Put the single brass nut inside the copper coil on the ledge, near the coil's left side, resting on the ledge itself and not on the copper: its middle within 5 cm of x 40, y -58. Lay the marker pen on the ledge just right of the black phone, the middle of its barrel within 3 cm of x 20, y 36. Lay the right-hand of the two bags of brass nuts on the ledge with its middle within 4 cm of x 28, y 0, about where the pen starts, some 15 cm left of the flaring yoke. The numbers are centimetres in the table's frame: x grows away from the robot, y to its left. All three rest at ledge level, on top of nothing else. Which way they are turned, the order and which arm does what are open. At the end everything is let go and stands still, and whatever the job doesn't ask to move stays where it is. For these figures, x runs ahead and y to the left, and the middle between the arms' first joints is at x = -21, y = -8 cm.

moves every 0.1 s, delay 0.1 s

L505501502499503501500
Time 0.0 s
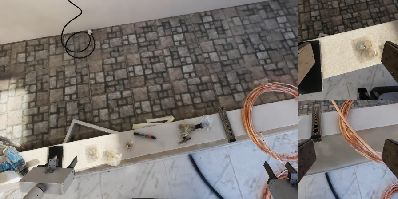C570 R625708256501562578600499499078e622682108 L409704259505581559600497495078e397700146

R501502499 L510502505499506502500
R501502499 L522503510498513504500
L532505514496520506500
L543506519495526508492
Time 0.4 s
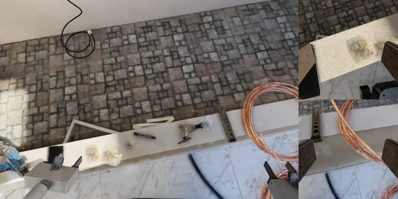C570 R625708256501562578600499499078e622682108 L417705262511584554598502478078e395700156

L551506523494531510492
L555506525494533511492
L556506525494534511493
L556506525494534510492
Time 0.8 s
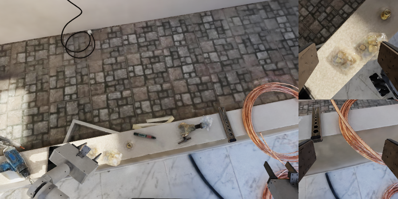C570 R625708256501562578600499499078e622682108 L440709271520591537575510434067e392698183

L556505525494534510494
L556505526494534510492
L556506525493533510493
L554508524493532510490
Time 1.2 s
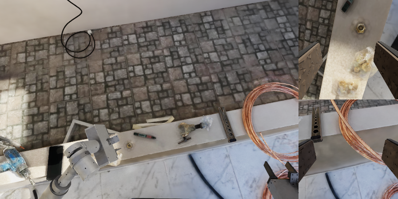C570 R625708256501562578600499499078e622682108 L463713280519597516531509405058e400690211

L554505524494532509492
L548506521495528508495
L543508519496525507500
L529514513498516505500
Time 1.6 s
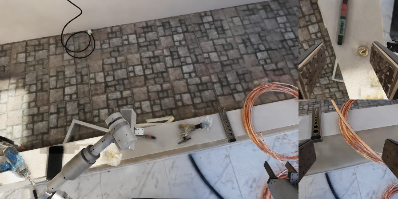C570 R625708256501562578600499499078e622682108 L482717288509600500487501401049e412678229

L517517508499508503500
L507516503500504501500
L502513501
L500508501
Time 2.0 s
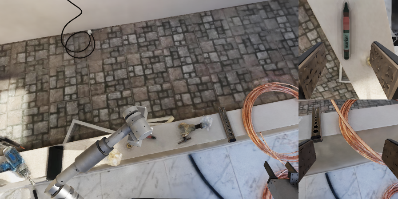C570 R625708256501562578600499499078e622682108 L487722289508600498480500402049e418675233

L500503501
hold
hold
hold
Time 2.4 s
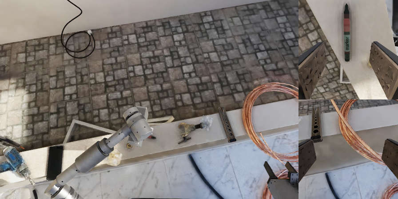C570 R625708256501562578600499499078e622682108 L487723290508600499480500402049e418675232

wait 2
L501507500
L501513500
L501526501
L502536501
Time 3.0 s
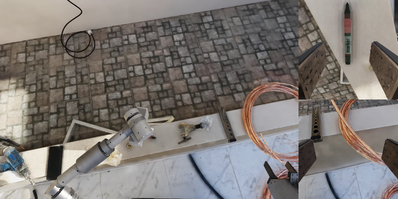C570 R625708256501562578600499499078e622682108 L487729290508600499480501402049e418676231

L501534500
L500529500
L500520500
L500513499
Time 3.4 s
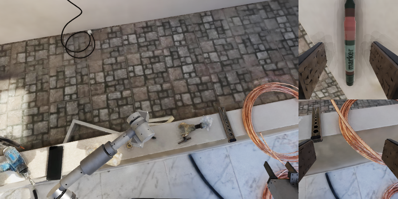C570 R625708256501562578600499499078e622682108 L487741290508600499480500402049e418679229

L500506500500500500460
L500501500500500500460
L500500500500500500470
L500500500500500500488
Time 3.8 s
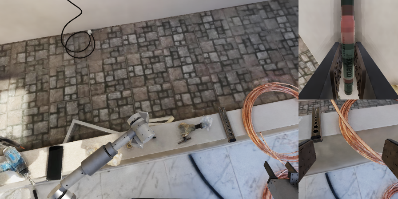C570 R625708256501562578600499499078e622682108 L488742290508600499480500402012e418679228

L500500500500500500490
L500500500500500500490
L500500500500500500490
L500494500
L500489500
L500479500
L500470500
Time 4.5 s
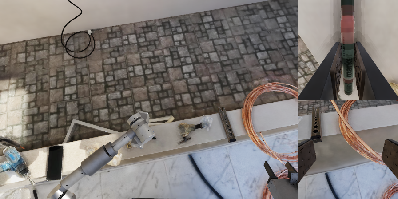C570 R625708256501562578600499499078e622682108 L488739290507600498480500402012e418679229

L501475501
L501483501
L500492500
L500498500
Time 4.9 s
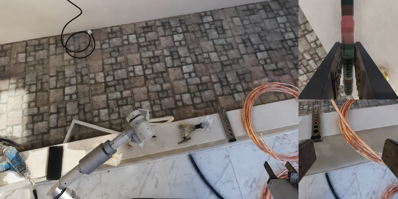C570 R625708256501562578600499499078e622682108 L488731290507600499479500402012e419677230

hold
hold
R496495501499499500500 L494499498500496500490
R491491503499498500500 L488499496500492500490
R479481507498495500500 L473499492500484500490
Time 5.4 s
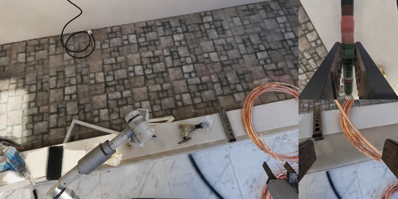C570 R623707256500563577600499501078e623686113 L486730289508600499485501401012e416679228

R469474510496492500500 L461498488500477500490
R454472517496488500500 L447498484499469500490
R444476521496487500500 L440498480499464500490
R441487523496487499500 L436499480500463501490
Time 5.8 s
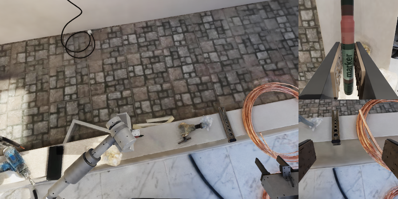C570 R606696262489569572599500516078e625695133 L466728283507600502529500404012e406687218

R436496525497486498500 L434498479500462500490
R438504523497486499500 L436498479499462500490
R436506524497486499500 L434498478499462500490
R436507522497487498500 L435497479500462500490
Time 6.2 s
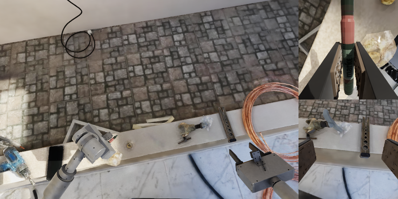C570 R579698272477573564594499535078e621702160 L438726275505600506577500436012e396694203

R438507521497487498500 L436497479500462500490
R437507518497487499500 L441500480500465500490
R436508515497487499500 L444503481499467500490
R433508511498487499500 L456518485499474500490
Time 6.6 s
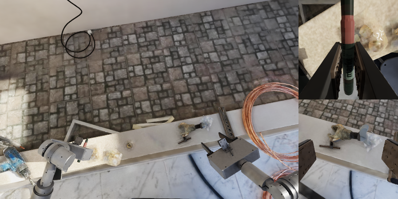C570 R552702280467577555585499553078e612702178 L412726268501600507599500486012e391698188

R435508509499488499500 L470531490500482500490
R433508505499488499493 L485533493500491500490
R432508502499488500493 L495530497
R432508499499488500493 L500522499
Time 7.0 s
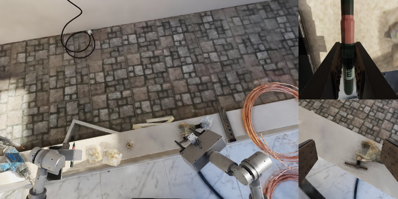C570 R525706283459578547574499567072e601699189 L403738265500600507600500503012e390700179

R433508496499489500494 L500514499
R433508493500489500493 L500506500
R433509492500489500494
R433508492500489500492
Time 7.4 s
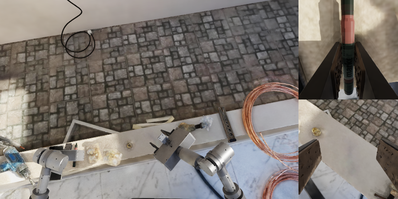C570 R497710281452579539563500578063e589695196 L403741265500600507600500503012e390700177

R433508492501489500493
R443508493501491501494e481484520
R449509494500492500500e484484521
R466515497500494500500
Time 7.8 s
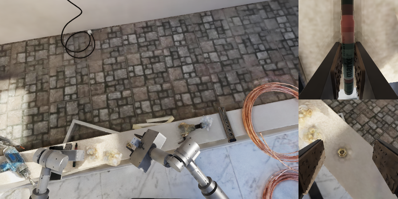C570 R470715279447578532550499587054e580689202 L403741265500600507600500503012e390700177

R480519498500496500500
R490517498
R497512499
R500506500
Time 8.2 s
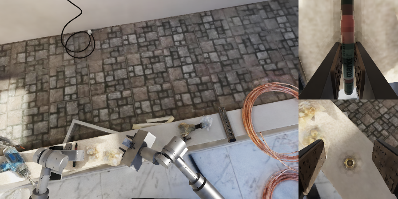C570 R466721279446579530548499588054e577687204 L403741265500600507600500503012e390700177

R500502500e505501504
Re504500504
hold
hold
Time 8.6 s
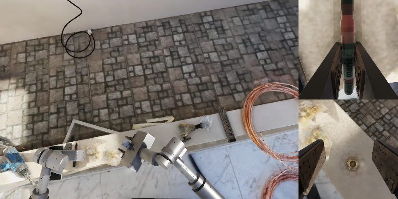C570 R466722277446579529547500588054e578687205 L403741265500600507600500503012e390700177

hold
R501503500 L500500500500500500527
R502505501 L500500500500500500527
R503511501 L500500500500500500515
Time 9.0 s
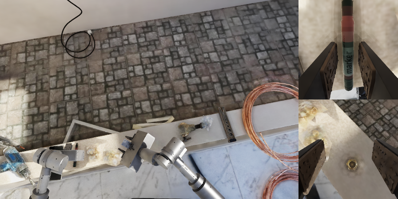C570 R466722278446579530547499588054e578687204 L403741265500600507600500503038e390700177

R504517502 L500499500
R505523502 L500494500
R504527502e510505500 L500490500
R503525501e510503502 L500477500
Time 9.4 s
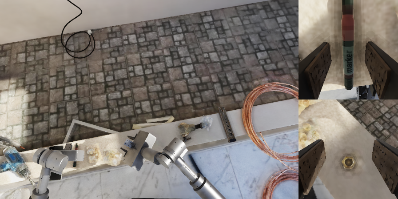C570 R467731279446578530547499588054e580689203 L403740265500600507600500502038e390700178

R502520501 L500466500
R501515500 L500463501
R500511499 L500463501
R500508499 L501473501
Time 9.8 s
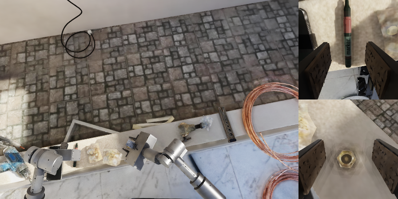C570 R468738279446579530548499588054e582690203 L404724265500600507600500502038e390699185

R500506500 L500484501
R500503500500500500460 L500493500
R500501500500500500460e504500504 L500497501
R500500500500500500465e504500504
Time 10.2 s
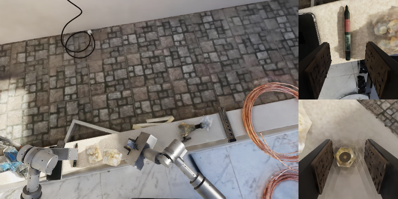C570 R468740279446578530548500588024e582690203 L404721265500600507600500502038e390699188

R500501500500500500477
R500500500500500500477
R500500500500500500477
R500495500
R500489500
